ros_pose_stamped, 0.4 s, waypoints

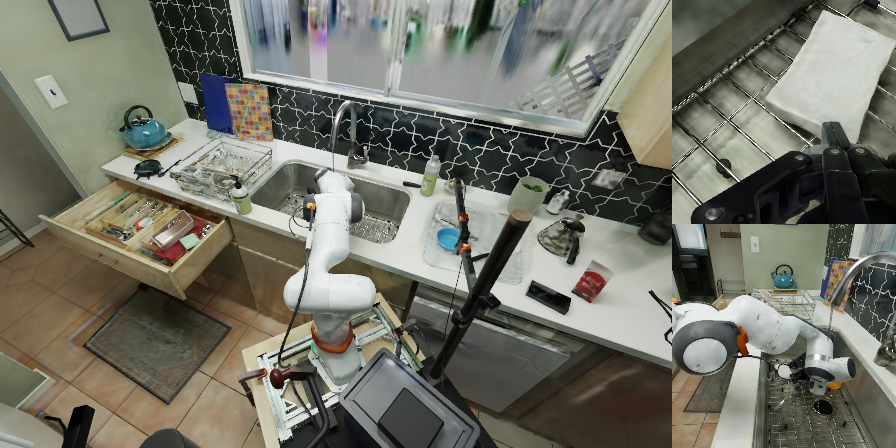R 683 -148 56, 12 77 -62, 99 -14 1, 0. Camera -439 200 1169, 65 -32 -69, -44 -90 1
pose: {position: {x: 0.6834, y: -0.1484, z: 0.0563}, orientation: {x: -0.680, y: -0.591, z: -0.332, w: 0.280}}
gripper: {position: 0.0004}

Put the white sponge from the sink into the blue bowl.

pose: {position: {x: 0.6864, y: -0.1489, z: 0.0692}, orientation: {x: -0.681, y: -0.586, z: -0.332, w: 0.289}}
gripper: {position: 0.0404}
